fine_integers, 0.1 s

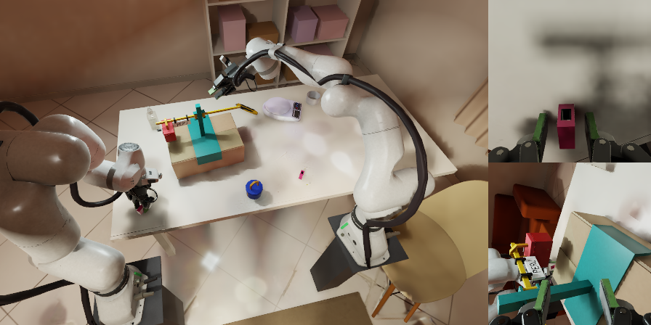R 682 -2 271, -15 85 -50, 35 -43 -83, 50. L 306 407 21, -20 17 -97, -61 -79 -1, 37. Camera -306 84 1084, 57 -13 -81, -23 -97 0
68151,-231,27134,-20428,-4645,-612,4982,30629,40745,2090,-28576,9744,3730,3722

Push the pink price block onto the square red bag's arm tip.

68149,-244,27141,-20436,-4631,-601,5040,30732,40655,1688,-28692,9637,3813,3757
